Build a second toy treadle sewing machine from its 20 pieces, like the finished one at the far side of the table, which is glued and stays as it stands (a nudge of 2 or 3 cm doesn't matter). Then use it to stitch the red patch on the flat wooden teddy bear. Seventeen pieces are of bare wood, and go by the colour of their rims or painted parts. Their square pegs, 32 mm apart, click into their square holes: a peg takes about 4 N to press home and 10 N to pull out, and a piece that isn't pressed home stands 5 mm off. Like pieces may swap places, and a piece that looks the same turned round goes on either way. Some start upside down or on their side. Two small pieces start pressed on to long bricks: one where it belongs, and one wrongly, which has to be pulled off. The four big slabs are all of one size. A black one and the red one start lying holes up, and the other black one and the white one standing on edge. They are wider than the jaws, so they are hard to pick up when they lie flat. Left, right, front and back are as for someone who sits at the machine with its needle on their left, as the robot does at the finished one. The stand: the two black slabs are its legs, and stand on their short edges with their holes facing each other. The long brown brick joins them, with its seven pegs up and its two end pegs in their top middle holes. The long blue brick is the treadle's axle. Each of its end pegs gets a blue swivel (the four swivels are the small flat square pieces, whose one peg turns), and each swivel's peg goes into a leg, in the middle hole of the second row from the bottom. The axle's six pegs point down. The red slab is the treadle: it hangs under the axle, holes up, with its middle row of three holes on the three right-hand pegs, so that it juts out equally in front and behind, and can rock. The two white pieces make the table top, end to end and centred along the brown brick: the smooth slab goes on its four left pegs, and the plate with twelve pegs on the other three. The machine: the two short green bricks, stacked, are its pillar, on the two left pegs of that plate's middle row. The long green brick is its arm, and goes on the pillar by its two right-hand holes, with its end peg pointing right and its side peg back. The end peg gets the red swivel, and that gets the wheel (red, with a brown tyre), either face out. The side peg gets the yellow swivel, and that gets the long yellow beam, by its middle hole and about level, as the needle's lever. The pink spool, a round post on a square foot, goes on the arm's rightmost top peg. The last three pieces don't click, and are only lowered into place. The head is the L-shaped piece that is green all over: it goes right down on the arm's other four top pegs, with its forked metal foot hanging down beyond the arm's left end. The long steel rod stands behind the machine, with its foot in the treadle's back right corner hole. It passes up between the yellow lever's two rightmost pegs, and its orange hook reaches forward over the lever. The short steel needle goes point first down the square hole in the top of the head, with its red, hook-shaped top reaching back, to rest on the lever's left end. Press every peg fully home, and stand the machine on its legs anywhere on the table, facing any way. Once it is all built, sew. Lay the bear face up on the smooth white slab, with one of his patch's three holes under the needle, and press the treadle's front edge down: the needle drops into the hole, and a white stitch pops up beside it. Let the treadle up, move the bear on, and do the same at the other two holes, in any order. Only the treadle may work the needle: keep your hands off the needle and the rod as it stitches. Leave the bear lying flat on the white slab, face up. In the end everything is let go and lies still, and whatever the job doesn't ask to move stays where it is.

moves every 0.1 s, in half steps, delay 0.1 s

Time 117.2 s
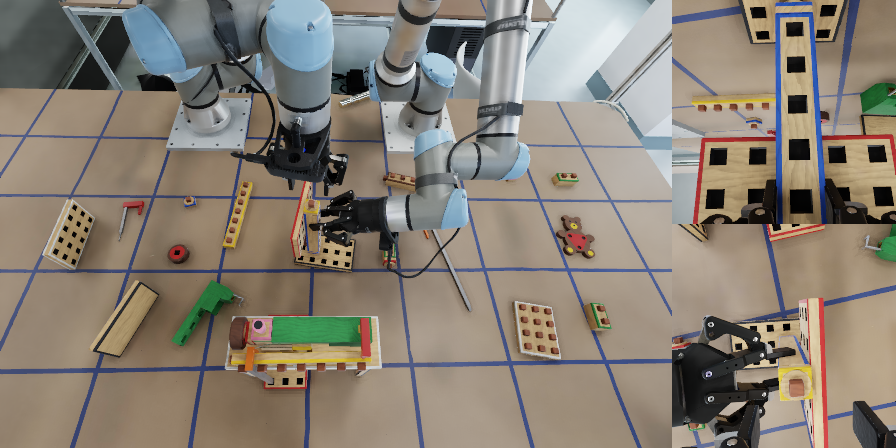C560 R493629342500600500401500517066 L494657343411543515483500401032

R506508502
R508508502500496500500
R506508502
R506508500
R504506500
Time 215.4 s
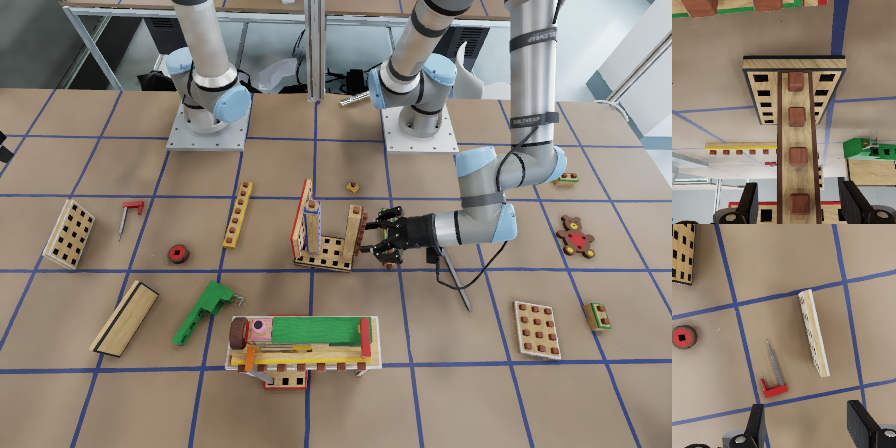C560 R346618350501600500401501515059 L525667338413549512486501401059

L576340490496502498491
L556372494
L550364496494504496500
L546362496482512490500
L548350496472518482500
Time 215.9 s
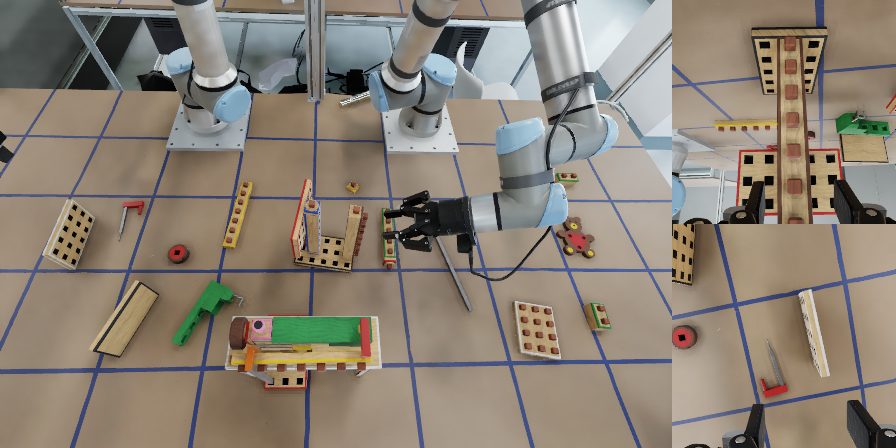C560 R346618350501600500401501515059 L535649337414549513485499401050

L548340494462524476500
L546332494456530472500
L514338490454532470500
L480346488452534470500
L458384490460528476500
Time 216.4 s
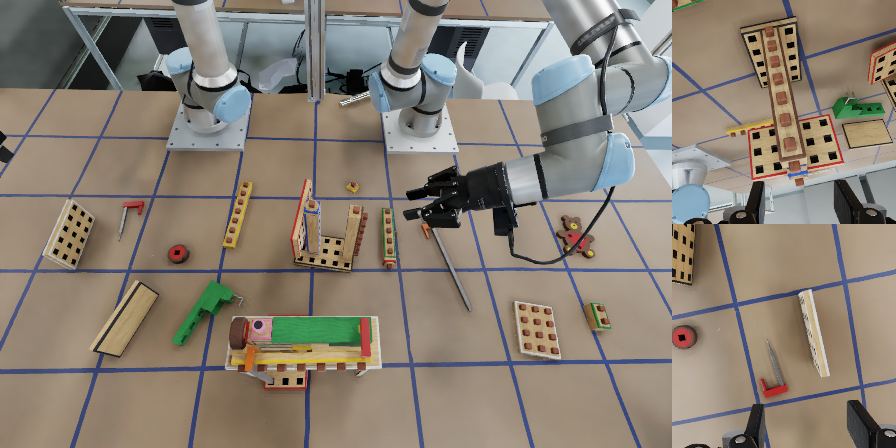C560 R346618350501600500401501515059 L541624335423563512470482406050

L448420492468522480500
L446452492476516486500
L448474494480512488500
L448484494482512490500
L450490494484510490500
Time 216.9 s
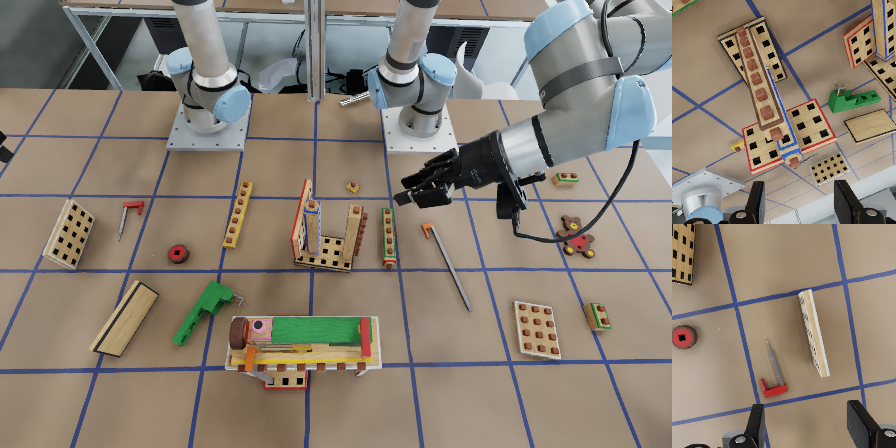C560 R346618350501600500401501515059 L533615334430571510459472413050

L450492494484510490500
L460494496488508492500
L460496498488508492500
L460498498488508492500
L456500498488508492500
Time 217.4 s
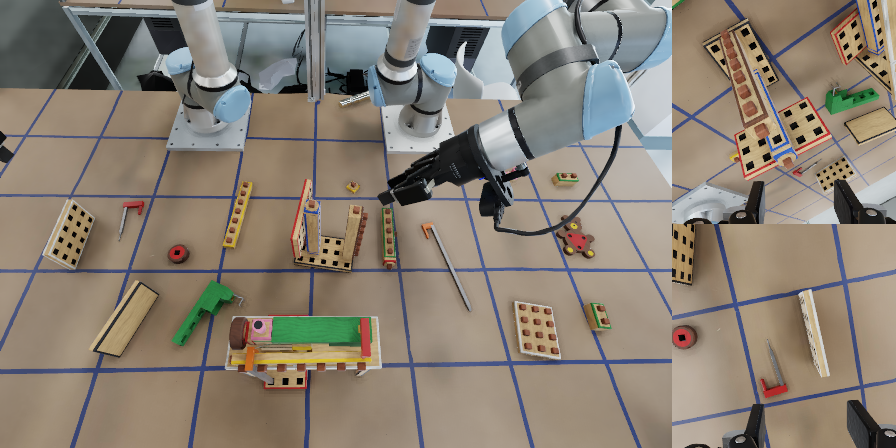C560 R346618350501600500401501515059 L527614333434575508454468417050

L454500496488510492500
L452502496486510492500
L450502496486510492500
L450502494486510492500
L460502496490508494500
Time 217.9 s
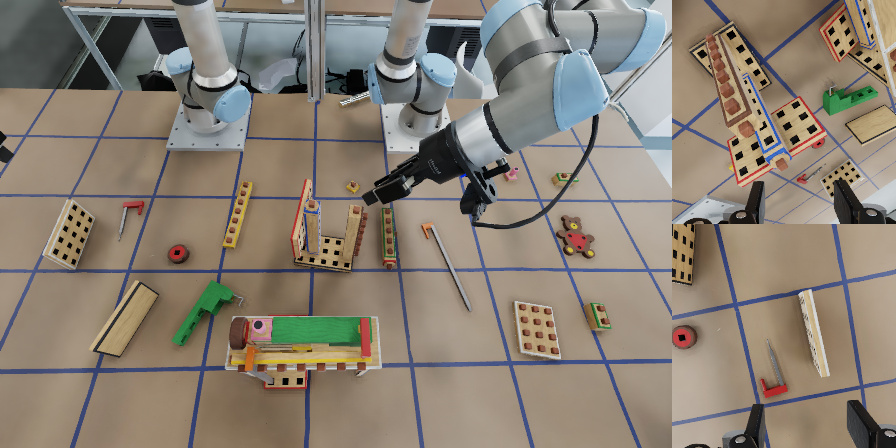C560 R346618350501600500401501515059 L520614332437578506448464422050

L460504496490508494500
L460504496490508494500
L456504496488508492500
L454504496486508492500
L452504496486508490500
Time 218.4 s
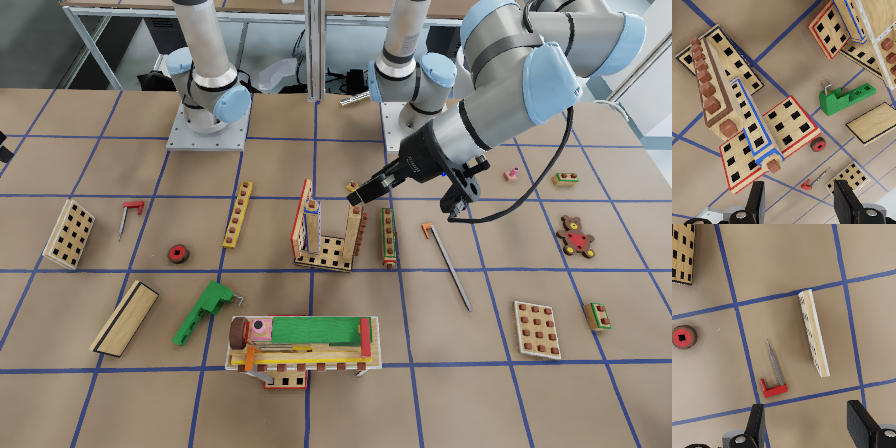C560 R346618350501600500401501515059 L514615331440580504444462426050

L450504496486510492500
L450504496486510492500
L460504496490508494500
L460502496490508492500
L460502494488508492500
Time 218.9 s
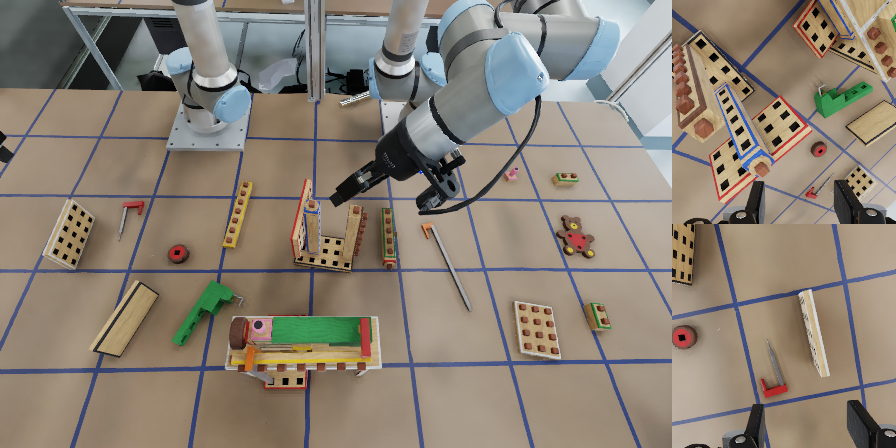C560 R346618350501600500401501515059 L507616331444583501439459432050

L456502494488508492500
L454502494486508492500
L452502494486508492500
L450502494486510492500
L450502494486510492500
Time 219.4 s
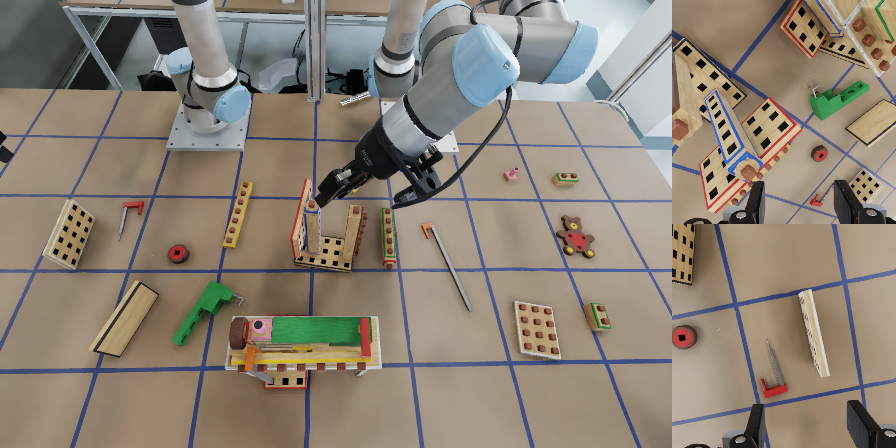C560 R346618350501600500401501515059 L501616330447585498435458437050

L460502496490508494500
L460502496490508494500
L460502496488508492500
L456502494488508492500
L452502494486508492500
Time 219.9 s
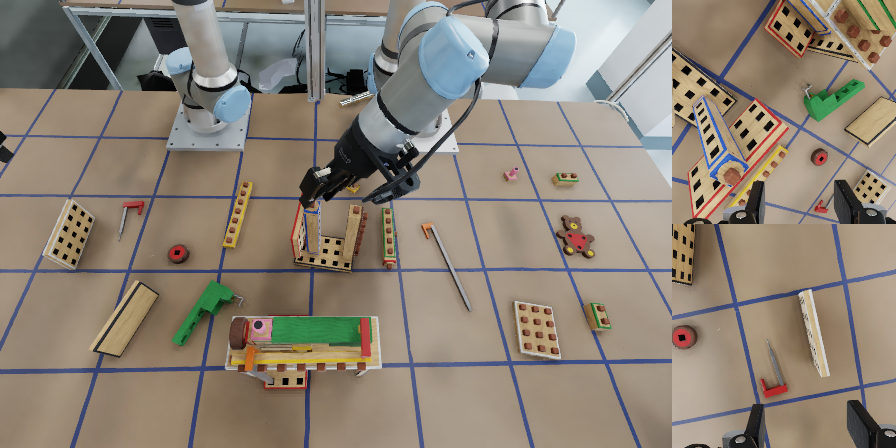C560 R346618350501600500401501515059 L494617329450587495430457443050

L450502494486508492500
L450502494486510492500
L450502494486510492500
L460502496490508492500
L460502496488508492500
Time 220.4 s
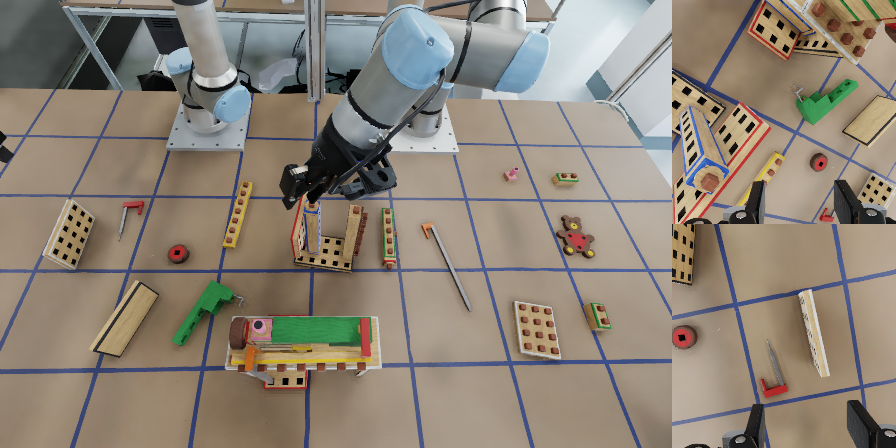C560 R346618350501600500401501515059 L487617328454588491426456449050

L460502496488508492500
L456502494488508492500
L452502494486508492500
L450502494486508492500
L450502494486510492500
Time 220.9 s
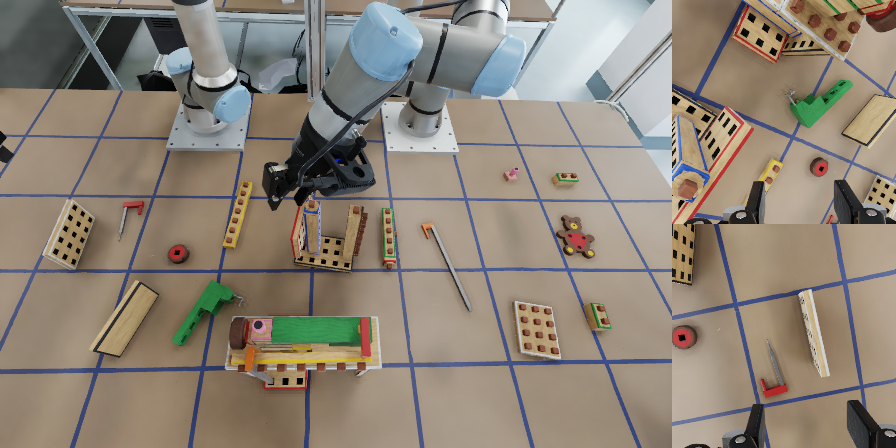C560 R346618350501600500401501515059 L482618328457589488423456454050

L450502494486510492500
L460502496490508494500
L460502496490508494500
L460502494488508494500
L456502494488508492500
